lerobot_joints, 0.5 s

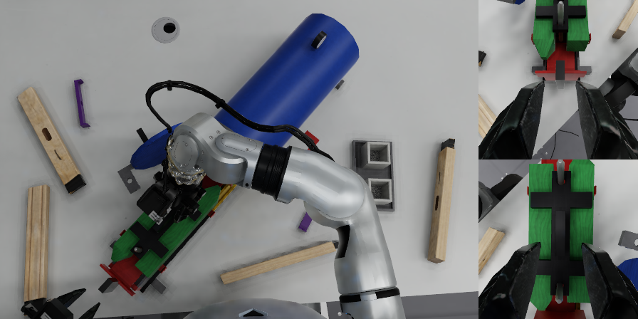R joints -89 -9 72 25 31 21 77, 206 120 152, -39 36 -84, 69 73 -1, 35. L joints 94 45 56 -38 -44 -3 -56, 73 242 156, 52 -47 -72, -68 -73 -1, 27. Camera 123 12 839, 23 -1 -97, -4 -100 0
{"right_j1.pos": -89.0, "right_j2.pos": -9.1, "right_j3.pos": 72.3, "right_j4.pos": 25.4, "right_j5.pos": 30.7, "right_j6.pos": 21.4, "right_j7.pos": 77.4, "right_grip.pos": 42, "left_j1.pos": 93.9, "left_j2.pos": 45.3, "left_j3.pos": 55.8, "left_j4.pos": -37.8, "left_j5.pos": -43.7, "left_j6.pos": -3.3, "left_j7.pos": -55.8, "left_grip.pos": 32}

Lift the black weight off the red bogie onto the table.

{"right_j1.pos": -86.6, "right_j2.pos": -7.0, "right_j3.pos": 74.1, "right_j4.pos": 23.8, "right_j5.pos": 29.7, "right_j6.pos": 22.6, "right_j7.pos": 73.2, "right_grip.pos": 42, "left_j1.pos": 93.9, "left_j2.pos": 45.3, "left_j3.pos": 55.8, "left_j4.pos": -37.8, "left_j5.pos": -43.7, "left_j6.pos": -3.3, "left_j7.pos": -55.8, "left_grip.pos": 34}
